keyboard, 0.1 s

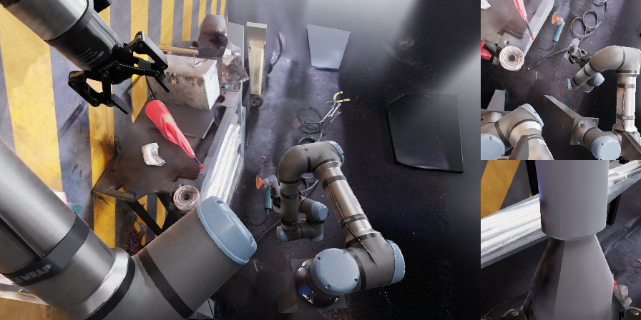R 174 1263 634, -55 59 60, 75 3 66, 66. L -179 320 358, 32 94 13, 91 -34 25, 87. Camera 1850, -2 82 57, 100 2 0

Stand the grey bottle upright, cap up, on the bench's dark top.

R> a8 r21 w7 i3 q1 j2 x39
